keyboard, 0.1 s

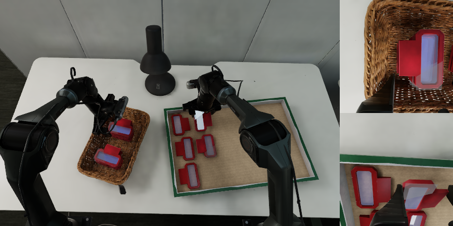R 140 814 427, 1 100 1, 99 -1 15, 70. L -209 796 368, 23 97 -10, -22 -5 -97, 89. Camera 889, 1 89 46, 100 -1 0

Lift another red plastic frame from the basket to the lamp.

R> f3 x11 L> r1 w1
